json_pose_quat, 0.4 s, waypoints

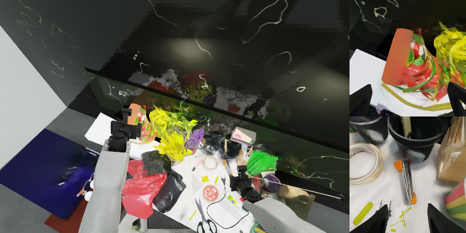R 434 -270 83, 73 6 -68, 8 -100 0, 47. L 601 285 344, 79 6 -61, -3 -99 -15, 89. Base. Camera 160 60 1056, 57 0 -82, 1 -100 0
{"right": {"position": [0.434, -0.270, 0.083], "rotation": [0.015, -0.917, -0.035, -0.398], "gripper": 0.047}, "left": {"position": [0.601, 0.285, 0.344], "rotation": [0.059, -0.895, 0.048, -0.440], "gripper": 0.089}, "base": [0.000, 0.000, 0.000]}

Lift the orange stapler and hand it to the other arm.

{"right": {"position": [0.435, -0.269, 0.077], "rotation": [0.017, -0.916, -0.034, -0.399]}}
